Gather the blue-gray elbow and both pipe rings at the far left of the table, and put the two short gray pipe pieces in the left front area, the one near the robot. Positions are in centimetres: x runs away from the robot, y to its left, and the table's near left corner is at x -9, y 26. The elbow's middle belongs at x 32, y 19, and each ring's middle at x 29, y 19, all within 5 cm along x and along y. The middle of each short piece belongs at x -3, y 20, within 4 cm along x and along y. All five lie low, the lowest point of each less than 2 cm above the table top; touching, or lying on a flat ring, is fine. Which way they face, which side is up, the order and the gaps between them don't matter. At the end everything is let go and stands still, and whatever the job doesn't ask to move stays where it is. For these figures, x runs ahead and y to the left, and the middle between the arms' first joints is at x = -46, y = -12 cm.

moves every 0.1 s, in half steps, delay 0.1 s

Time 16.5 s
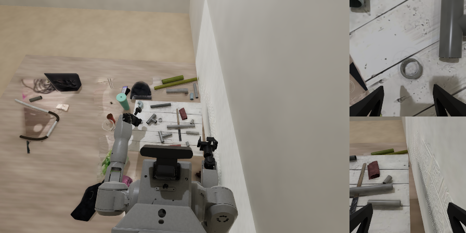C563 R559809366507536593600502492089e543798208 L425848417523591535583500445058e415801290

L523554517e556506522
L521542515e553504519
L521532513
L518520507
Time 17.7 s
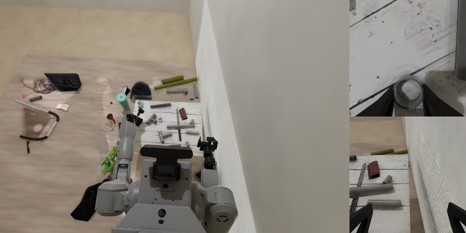C563 R559809366507536593600502492089e543798208 L429858421523591534583500444032e425801294

hold
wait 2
L500486500
L500472500
L495450510
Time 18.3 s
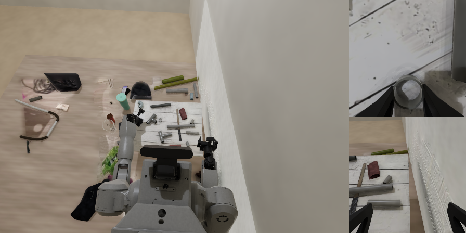C563 R559809366507536593600502492089e543798208 L430856421525591534583498444032e425801295

L487436521e499494520
L470446558e506478560
L460454599
L467478612
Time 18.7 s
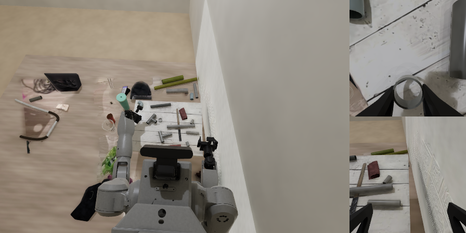C563 R559809366507536593600502492089e543798208 L426848428525591533583497444032e425798303

L467496606
L477524570
L489540539e525472550
L495548512e524486524
